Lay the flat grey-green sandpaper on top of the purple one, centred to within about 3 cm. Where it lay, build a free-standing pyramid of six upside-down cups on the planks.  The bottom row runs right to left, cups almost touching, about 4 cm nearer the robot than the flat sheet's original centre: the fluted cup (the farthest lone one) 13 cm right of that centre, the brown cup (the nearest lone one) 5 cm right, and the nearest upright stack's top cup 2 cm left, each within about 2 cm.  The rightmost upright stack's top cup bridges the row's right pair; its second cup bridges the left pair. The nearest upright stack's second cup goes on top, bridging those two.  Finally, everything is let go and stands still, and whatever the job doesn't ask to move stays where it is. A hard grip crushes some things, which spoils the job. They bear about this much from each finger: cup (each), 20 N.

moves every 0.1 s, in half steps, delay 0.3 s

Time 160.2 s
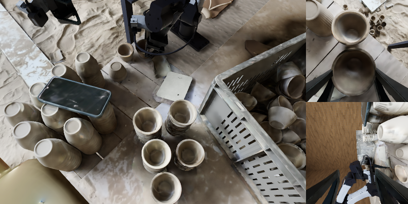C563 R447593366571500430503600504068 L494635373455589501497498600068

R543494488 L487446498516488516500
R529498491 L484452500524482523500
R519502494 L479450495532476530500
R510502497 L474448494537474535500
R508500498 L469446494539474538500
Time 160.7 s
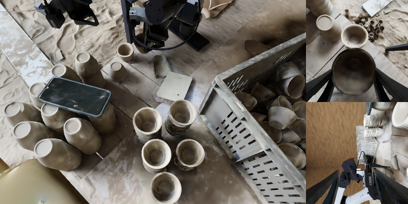C563 R459591364573501432502600502068 L493627371452588502493494600068

R506498499 L468444495540472540500
R506498499 L468442495538472541500
R507498501 L467440493538472541500
R507498501 L467440490538472541500
R503500501 L467438486538472541500
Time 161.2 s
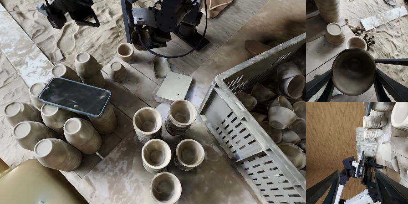C563 R460592364572501430502600503068 L491622369437578509478471593068

L468438483537470543500
L468438483537470543500
L468440483537470543500
L471444488537470543500
L473444488537470543500
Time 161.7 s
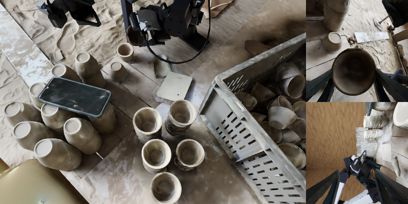C563 R461592364571501430501600502068 L487615368422562511468446578068

L475442484537470543500
L476438481537472543500
L475438479536472542500
L477436478536472542500
L477436478534472541500
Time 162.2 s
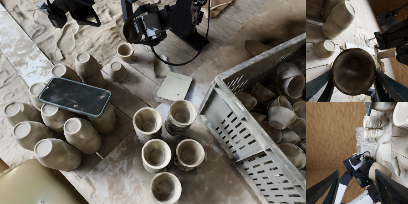C563 R461592364571501430501600502068 L483609366410543505467424555068

L477434478534472541500
L477430478532472542500
L478430473528472539500
L482432471525470537500
L487438473516474530500
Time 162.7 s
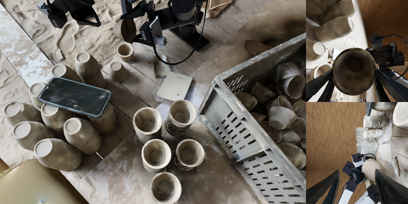C563 R461592364571501430501600502068 L479605364403525494475407527068

L491442475513476527500
L494446476509478525500
L493452479511478524500
L497458481506482519500
L498458483503484519500
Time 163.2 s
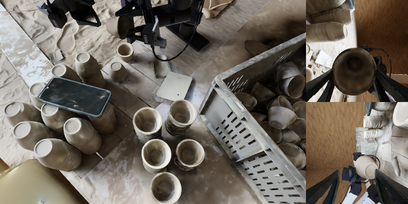C563 R461592364571501430501600502068 L476599361402512483487401506068

L499460482503484519500
L500464488499486514500
L501468490495490512500
L502470492491492509500
L502476492490494507500
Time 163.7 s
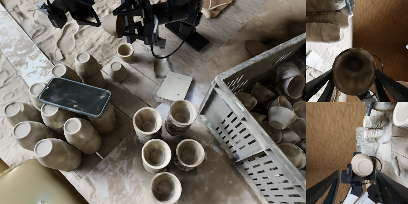C563 R461592364571501430501600502068 L475596359403507476494400495068

L502478495490496507500
L502478495489496506500
L503480496491498505500
L501484497493498504500
L500488500495500503500
